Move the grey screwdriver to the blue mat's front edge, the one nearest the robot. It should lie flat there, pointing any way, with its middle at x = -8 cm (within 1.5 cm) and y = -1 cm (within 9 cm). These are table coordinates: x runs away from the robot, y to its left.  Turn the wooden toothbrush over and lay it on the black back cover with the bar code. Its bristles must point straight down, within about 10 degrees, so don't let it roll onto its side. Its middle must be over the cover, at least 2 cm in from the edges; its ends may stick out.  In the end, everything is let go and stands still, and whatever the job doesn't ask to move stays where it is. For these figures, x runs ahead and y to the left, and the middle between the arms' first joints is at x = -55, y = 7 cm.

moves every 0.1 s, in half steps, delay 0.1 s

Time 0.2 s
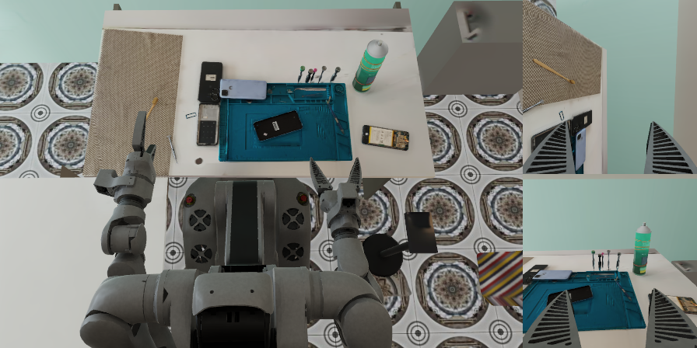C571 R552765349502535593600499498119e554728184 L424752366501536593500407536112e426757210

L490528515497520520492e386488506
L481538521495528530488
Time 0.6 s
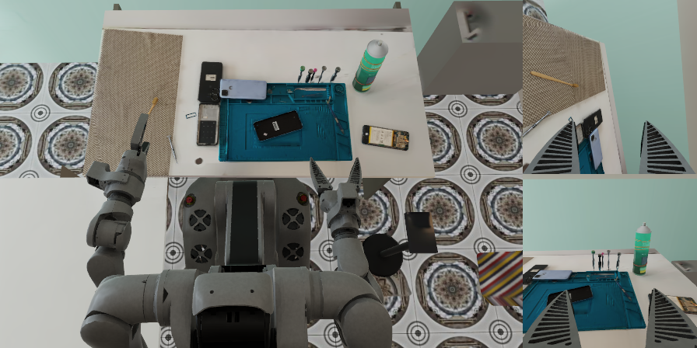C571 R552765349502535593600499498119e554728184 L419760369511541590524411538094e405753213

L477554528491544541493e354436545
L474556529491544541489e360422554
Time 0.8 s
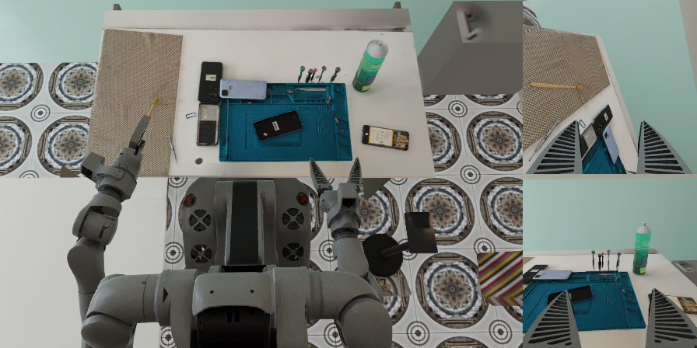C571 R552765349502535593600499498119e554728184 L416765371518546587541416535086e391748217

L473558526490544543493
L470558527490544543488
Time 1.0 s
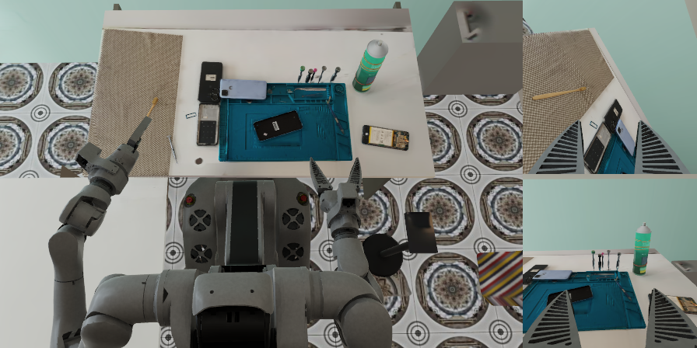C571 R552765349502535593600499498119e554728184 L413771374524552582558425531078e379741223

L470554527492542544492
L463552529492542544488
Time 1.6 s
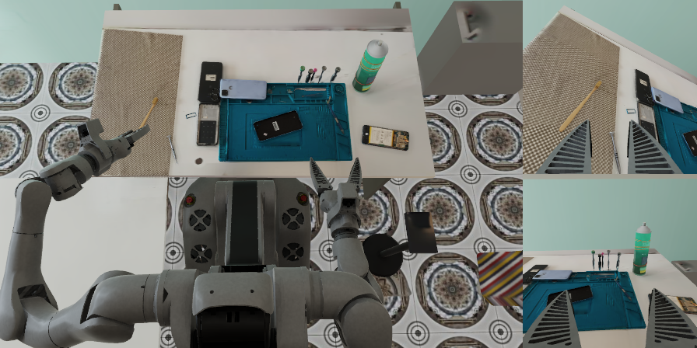C571 R552765349502535593600499498119e554728184 L403790380530571563592460501052e362721248

L458542533493542542493
L457532535495538541495e489414592
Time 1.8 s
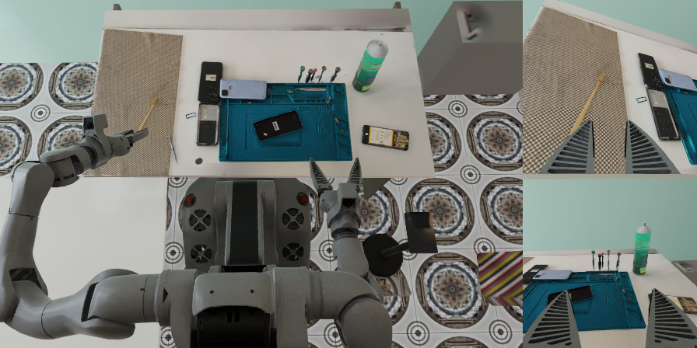C571 R552765349502535593600499498119e554728184 L400797382529578556596473488044e360713258

L458524538496536539500
L461510541499530532500
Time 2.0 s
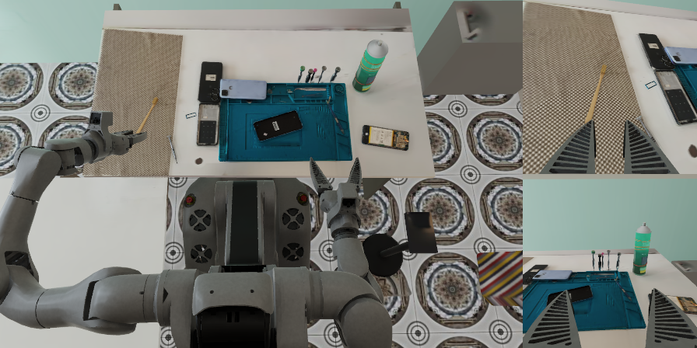C571 R552765349502535593600499498119e554728184 L397804383525584548596485475043e359707266

L465490547503522525500e506490552
L478488535503514516500e505508532
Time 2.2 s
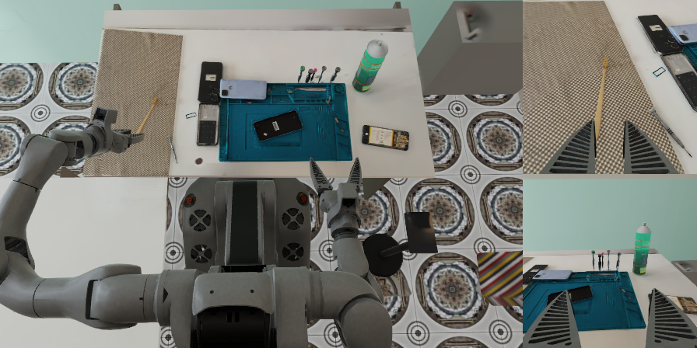C571 R552765349502535593600499498119e554728184 L392804387521586546594495467043e360705272

L495498519501510509500
L498498512500506504500
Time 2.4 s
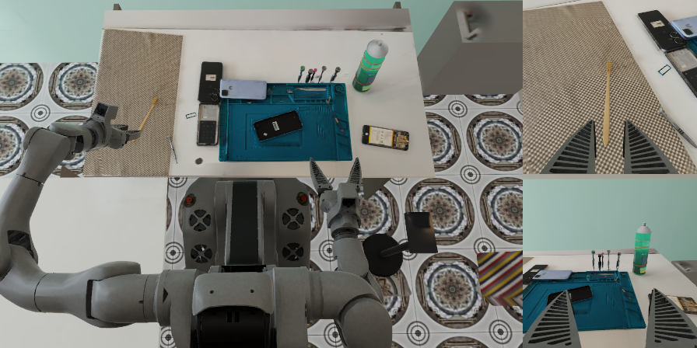C571 R552765349502535593600499498119e554728184 L392804388520587545593498463043e360705274

L498496506
L497496503
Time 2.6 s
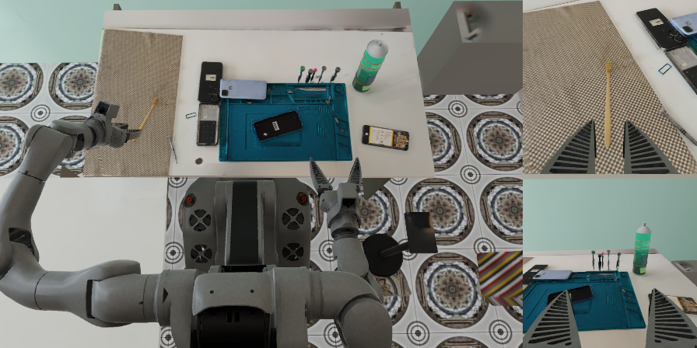C571 R552765349502535593600499498119e554728184 L392804389520587545593499462043e360705275

hold
hold
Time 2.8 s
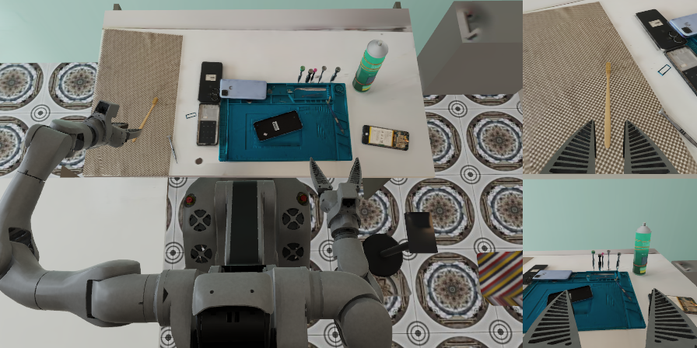C571 R552765349502535593600499498119e554728184 L392804389520587545593499462043e360705275

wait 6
L500510504
L503516510
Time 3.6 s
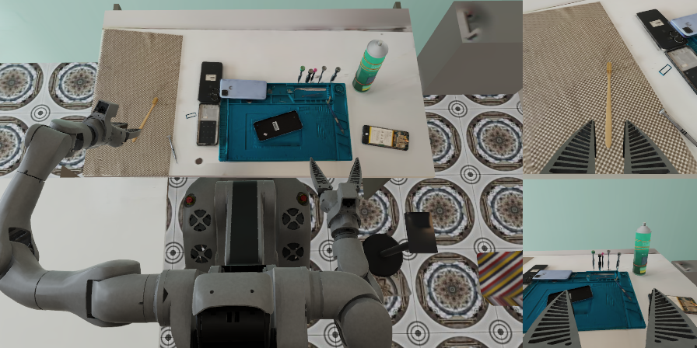C571 R552765349502535593600499498119e554728184 L391805389519587545593499462043e361705275

L507512511
L507508511503500499493
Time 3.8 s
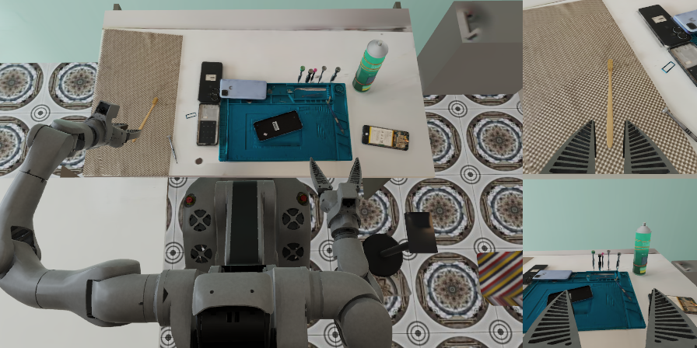C571 R552765349502535593600499498119e554728184 L391806390519587545593499462043e361706276

L507510511502500501493
L507514511
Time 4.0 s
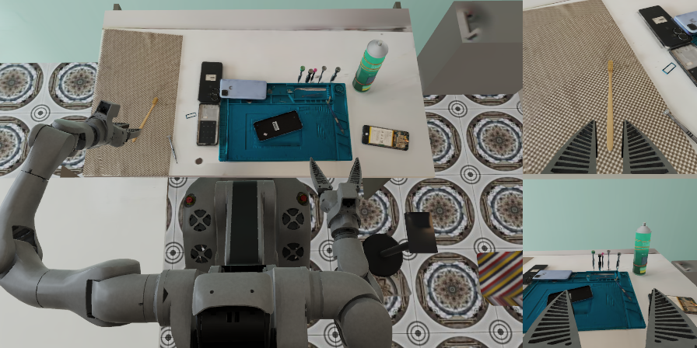C571 R552765349502535593600499498119e554728184 L392808391519587545593499462035e361707277

L505506508
L503506508
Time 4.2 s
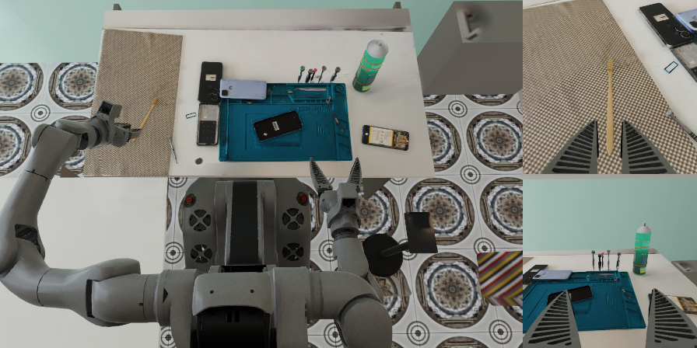C571 R552765349502535593600499498119e554728184 L392809391519587545593500462035e361708277

L503508508
L505508508
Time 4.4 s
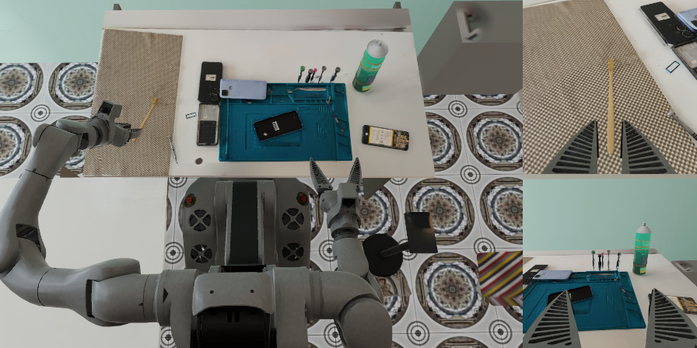C571 R552765349502535593600499498119e554728184 L392810392518587545593500463035e362709278

L507506509
L507506509
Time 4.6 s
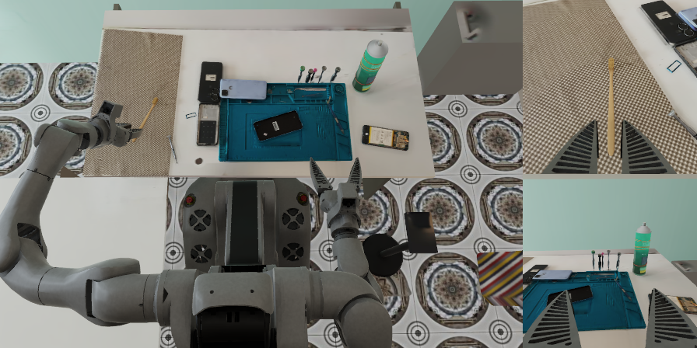C571 R552765349502535593600499498119e554728184 L392811392518587545593500463035e362710278

L506506507
L504506506
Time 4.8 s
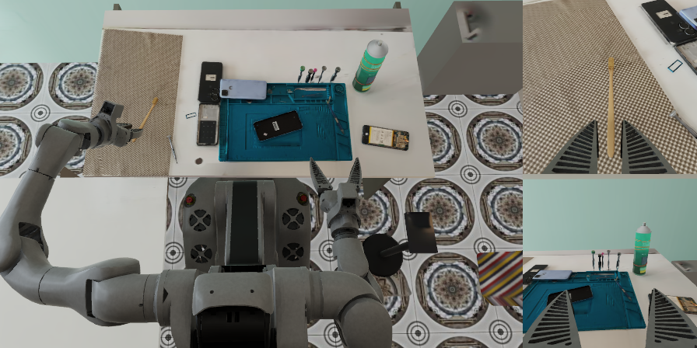C571 R552765349502535593600499498119e554728184 L392811393518587545593500463035e362710279

L503508503
L506508502
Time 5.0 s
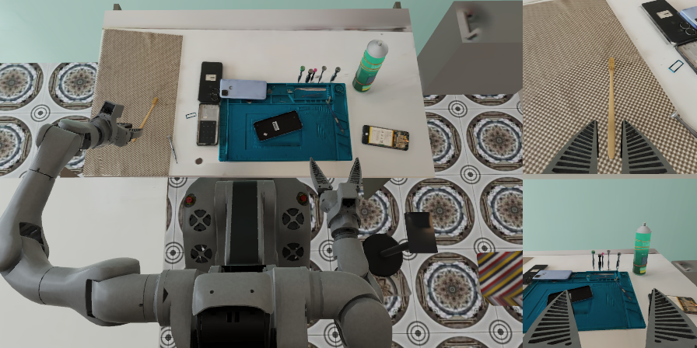C571 R552765349502535593600499498119e554728184 L392812393518587545593500463035e362710279

L506506502
L504508501
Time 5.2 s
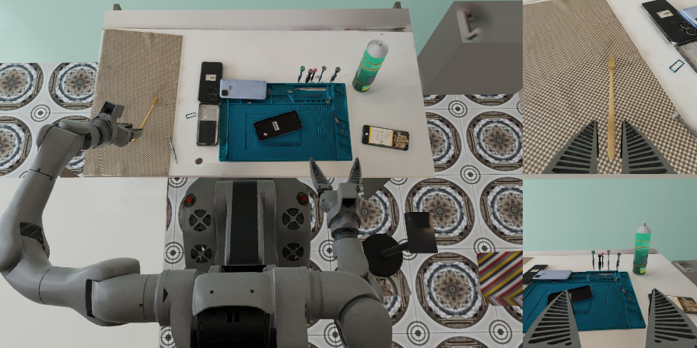C571 R552765349502535593600499498119e554728184 L392812393519587545593500462035e362711279

L504510501
L504508500
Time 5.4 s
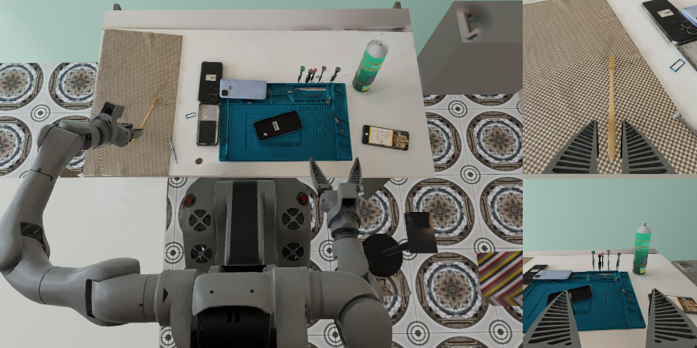C571 R552765349502535593600499498119e554728184 L392813393518587545593500463035e362711279

L504508500
L504508500
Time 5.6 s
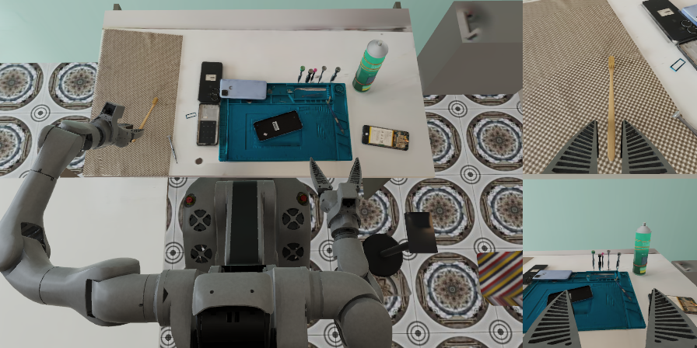C571 R552765349502535593600499498119e554728184 L392813393518587546593500463035e362711279

L504510500
L504510500
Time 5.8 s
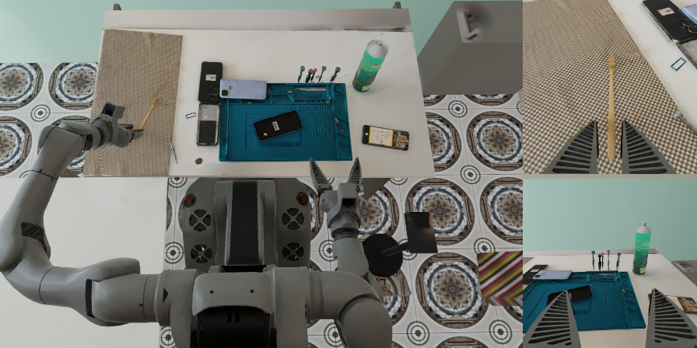C571 R552765349502535593600499498119e554728184 L392814393518587546593500463035e362711279

L504506500
L504504500
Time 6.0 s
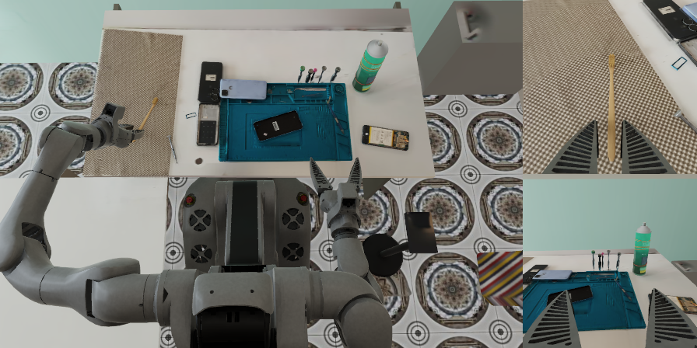C571 R552765349502535593600499498119e554728184 L392815393519587545593500463035e363712279

L504502501
L504502501
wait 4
L503502499501500498495
L503502499501500498495
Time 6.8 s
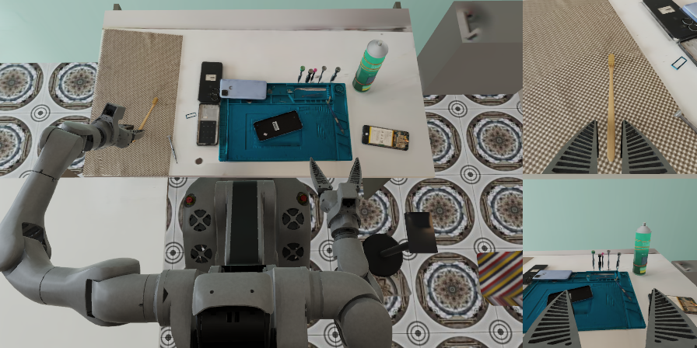C571 R552765349502535593600499498119e554728184 L392815393519587546593500462033e363712279

L502502501498500499490
L500502500500500500490
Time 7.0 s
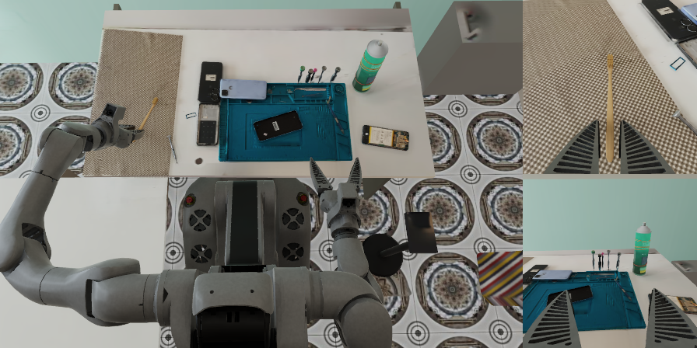C571 R552765349502535593600499498119e554728184 L393815393520587545593499462027e363712279

L499500502500500500490
L501502498500500500490
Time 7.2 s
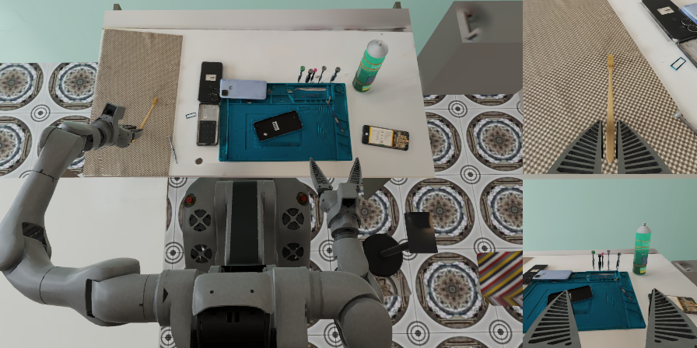C571 R552765349502535593600499498119e554728184 L393815393520587545593499462018e363712279

L500500500500500500491
L500500500500500500494
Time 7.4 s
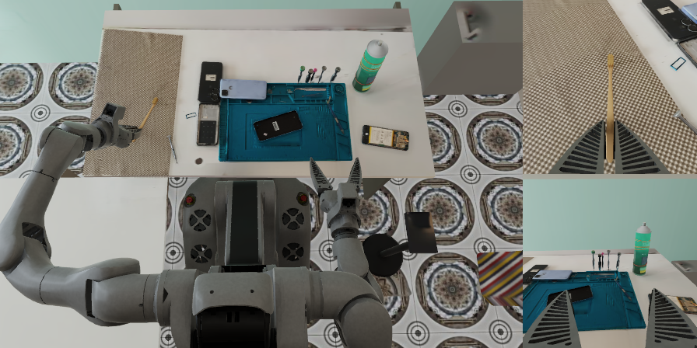C571 R552765349502535593600499498119e554728184 L392815393519587545593499462010e363712279

L500500500500500500495
L501500498500500500495
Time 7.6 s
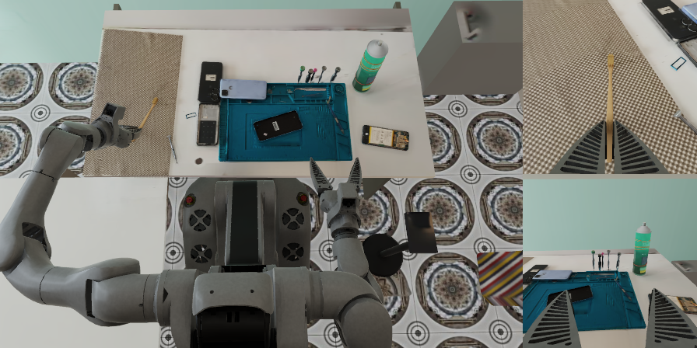C571 R552765349502535593600499498119e554728184 L392815393519587545593499462009e363712279

L501500498500500500495
L500500500500500500505
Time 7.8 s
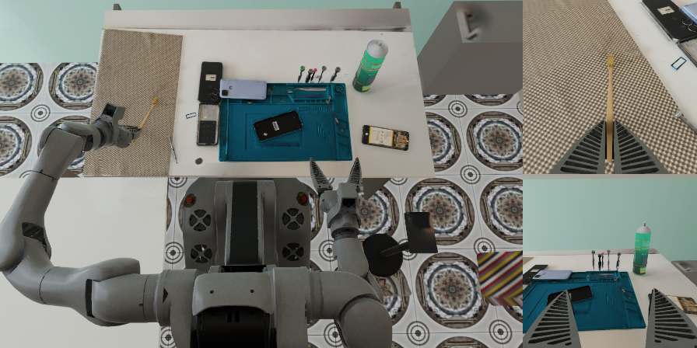C571 R552765349502535593600499498119e554728184 L392815393519587545593499462009e363712279

L502500501
L502494501
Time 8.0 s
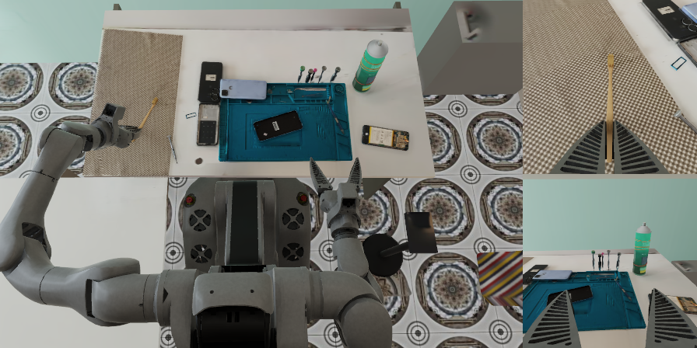C571 R552765349502535593600499498119e554728184 L392815393519587545593499462009e363712279

L503486499
R495500502499498502495 L507472498499500497500
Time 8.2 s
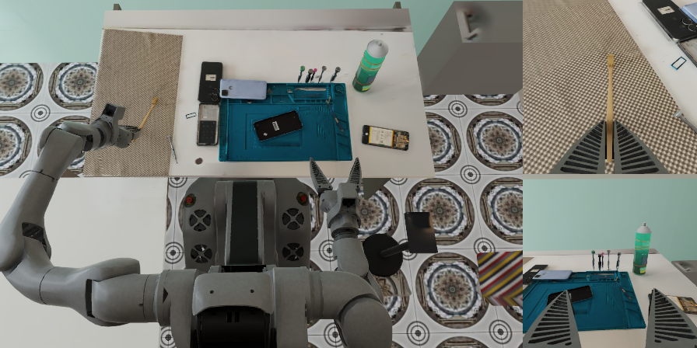C571 R552765349502535593600499498119e554728184 L392814393519587545593499462009e362711279

R489500507500496506495 L511460500500500494500
R472498517497492514490 L528446500500500483500
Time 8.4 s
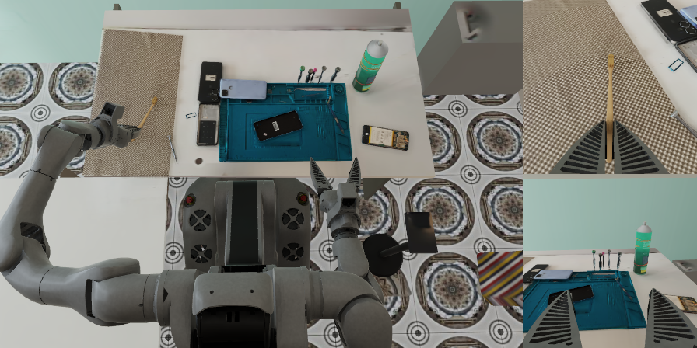C571 R551765349500536593600501499114e554730185 L393811393521587545593497463009e362710279

R458498525496488522490 L540444496498500476500
R436490540496482533490 L555444491498498465500
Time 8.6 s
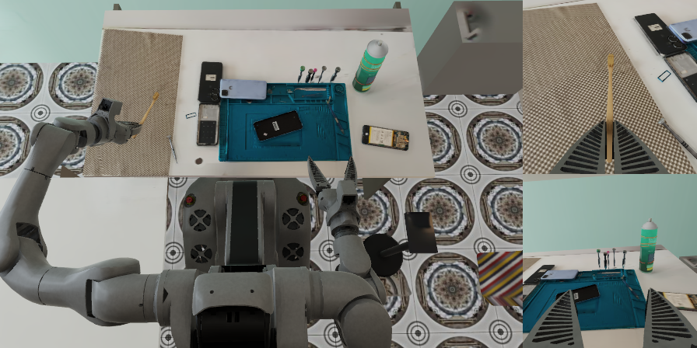C571 R546766351493538592600509504104e554735189 L398805393528585545592489462009e361708278

R423490550494478538490e524600590 L568442489497498456500
R408488562494474545490e531612623 L582448486499498446500
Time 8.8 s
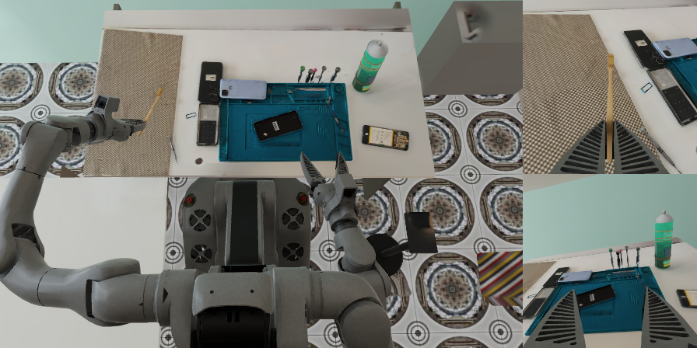C571 R538766355481538590596524511095e556744197 L405799392541580545589475463009e361708276

R400486567494470549490 L592446490499498440500
R396482572493468553490 L597454486496498438500e507550488
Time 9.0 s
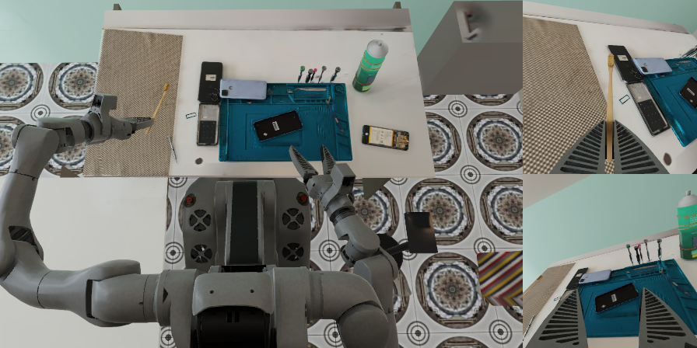C571 R527765361464536586589542519087e558754209 L415793391557569545582457463009e361710275

R400482573493470553490 L600448489496496437500e512562490
R398482572493470553490 L606450485497498435500
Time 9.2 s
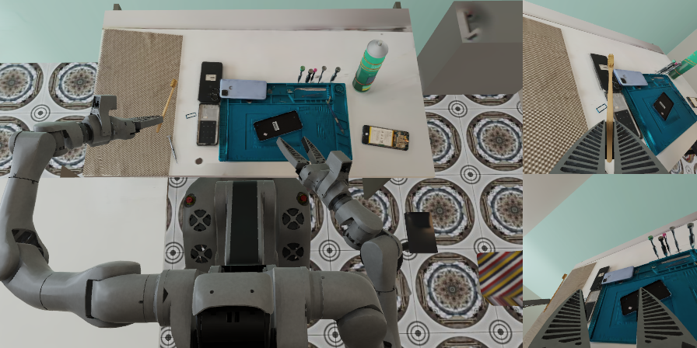C571 R517764367449531580576559527078e559762223 L425787390570555545571439465009e362715274

R395484569493468553490 L601452487497498435500
R395484569493468553490 L600444491499496435500
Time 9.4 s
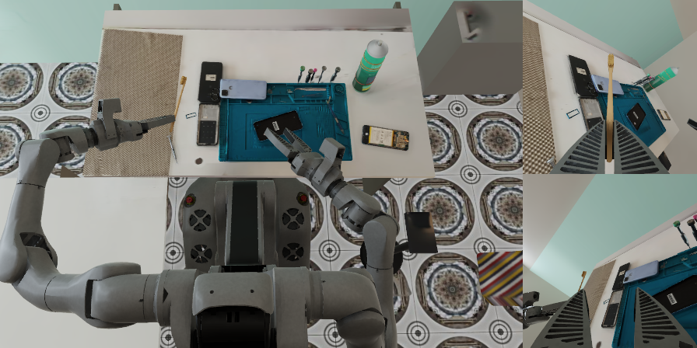C571 R506763373435522573560573532069e558766236 L436782389581539545556425465009e364721273

R397484570492470555490 L599442493499496435500
R402484568493472553490 L593446490497498439500
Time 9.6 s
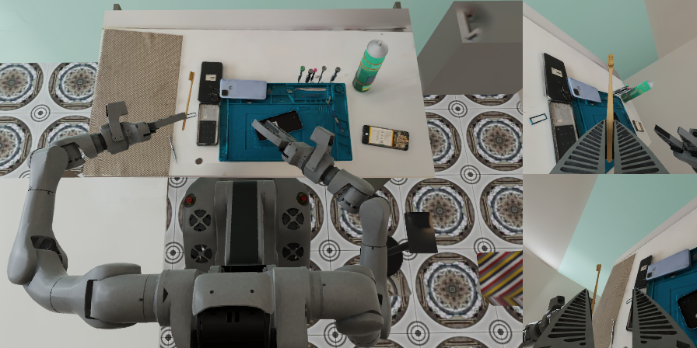C571 R495762379424510564541584535060e557768248 L446776388587520546538414466009e367728272

R409482564492472548490 L589450491499498442500
R429484559494478538490 L575456494499498451500
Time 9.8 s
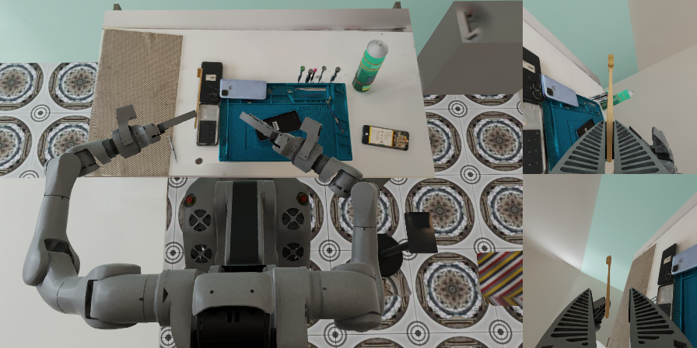C571 R485761385417497555521591535052e554769260 L456771387589503546520408467009e371735272

R443486549496484533490 L560464495498498459500
R458490533498488523494 L539472498498498471500
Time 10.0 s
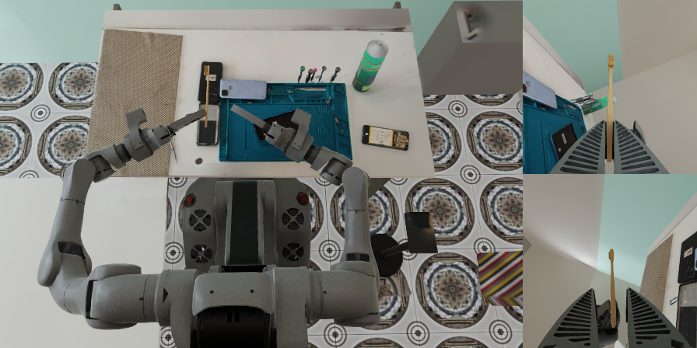C571 R479760389414488550508593535043e552768268 L462767386588491546507406467009e374741272

R473492526499492515500 L529482498499498480500
R488494515500496506500 L513488501500498489500
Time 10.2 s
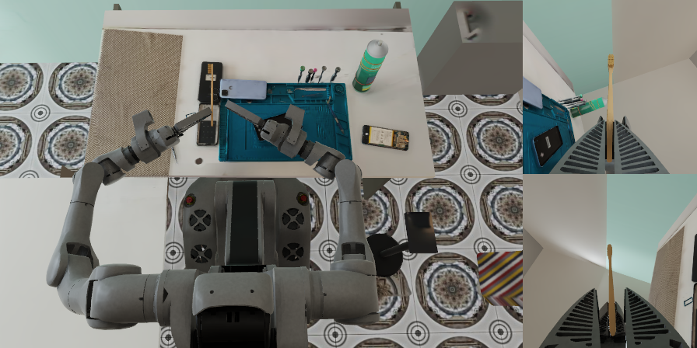C571 R476760391413484547501594534041e551767273 L465765386587485547501405468009e376743272

R495496507 L504494501
L499496502
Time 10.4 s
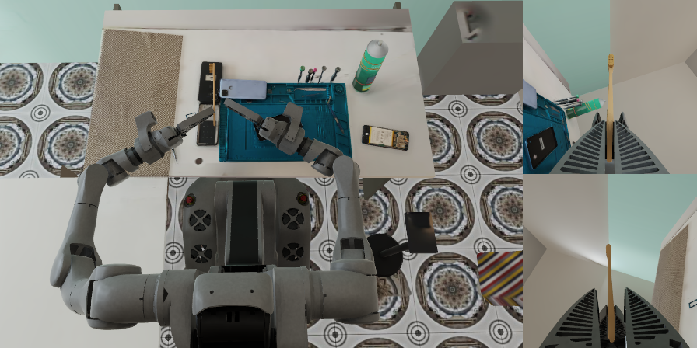C571 R476759392413484547501594534041e550767275 L466765386587484547500405468009e377744272

L497496501
L497496501
L499496502
L499496502
L499496502
L499496502
L497496501
L497496501
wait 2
R492500505
R484498509
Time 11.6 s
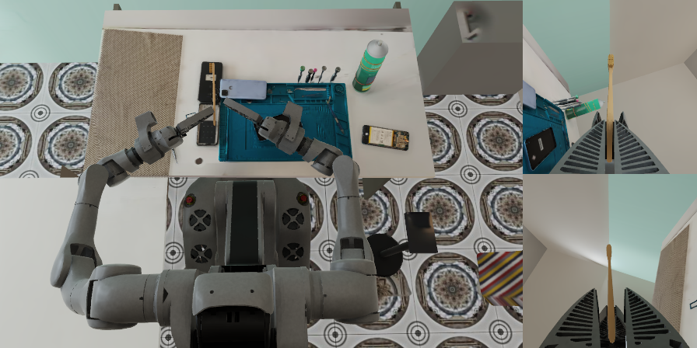C571 R475759392413483547500594534041e550767275 L466765386587483547499405468009e377744271

R481496512
R482496514
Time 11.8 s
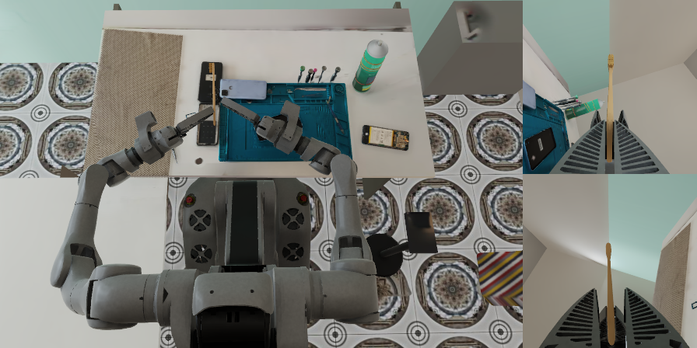C571 R473759393413484547500594534041e549767276 L466765386587483547499405468009e377744271

R482496514502500501494
R484496513504500501494
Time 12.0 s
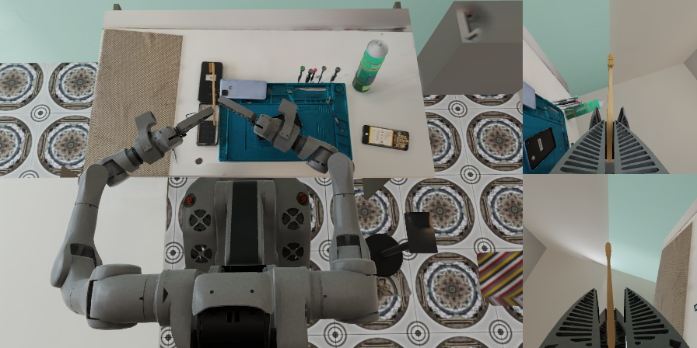C571 R471759394413484546501594534037e548766277 L466765386587483547499405468009e377744271

R490494509
R493496508
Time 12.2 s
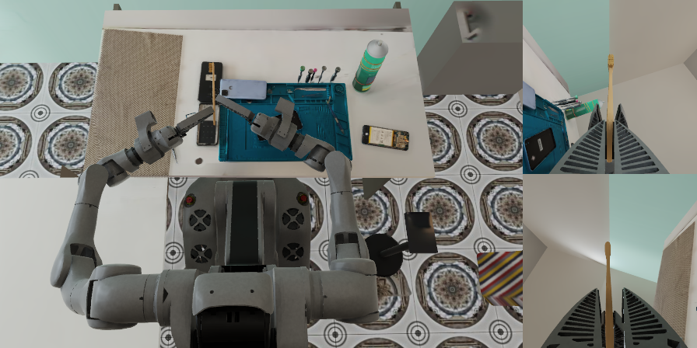C571 R469759395413483546500594535034e547766278 L466764386587483547499405468009e377744271

R493496508
R493496508
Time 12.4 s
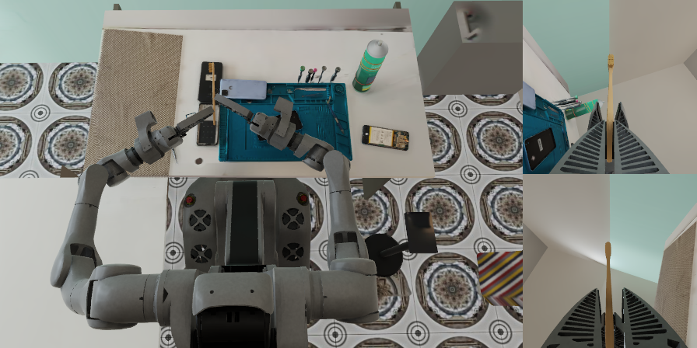C571 R468758395413482546500594535034e546766279 L466764386587483547499405468009e377744271

R495498507
R495500507
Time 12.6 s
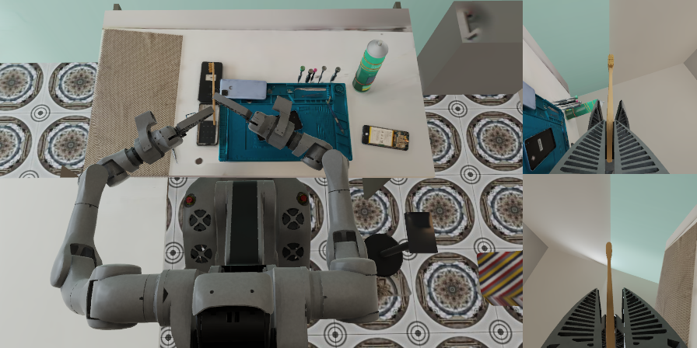C571 R468758396413482546500594535034e546766279 L466764386587483547499405468009e377744271

R493500506
R496498505
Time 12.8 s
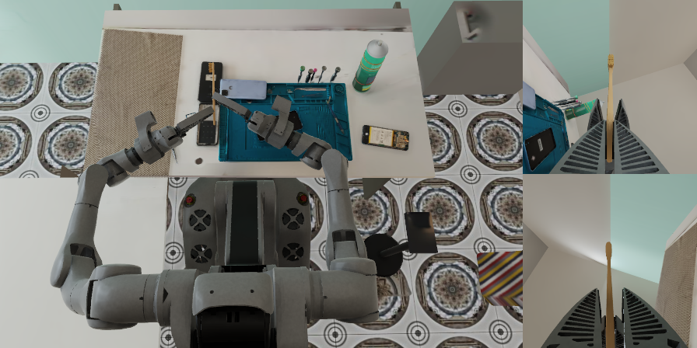C571 R467758396413482546500594535034e545766279 L466764386587483547499405468009e377744271

R498498506
R499500504
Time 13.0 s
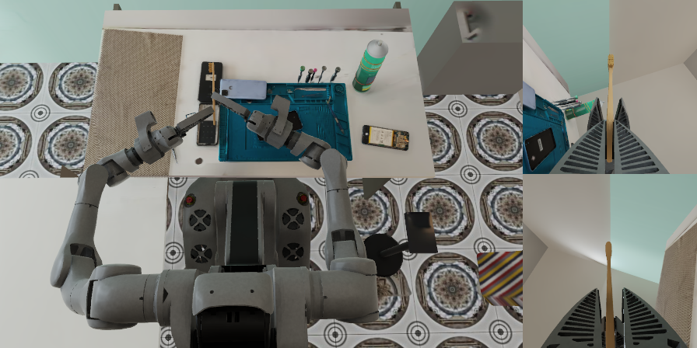C571 R466758396413482546500594535034e545766279 L466764386587483547499405468009e377744271

hold
R501500503500500500466
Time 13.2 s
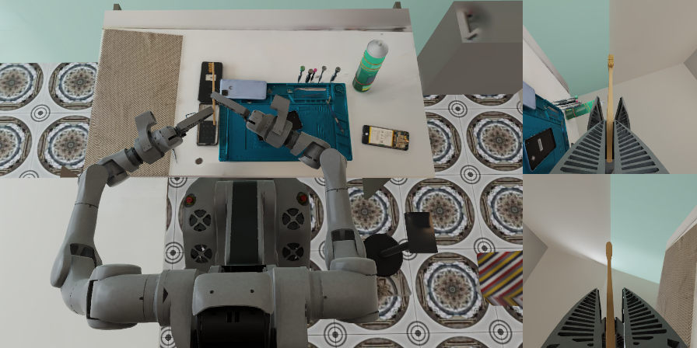C571 R466758396413482546500594535034e545766280 L466764386587483547499405468009e377744271

R501500503500500500466
R502500501500500500486
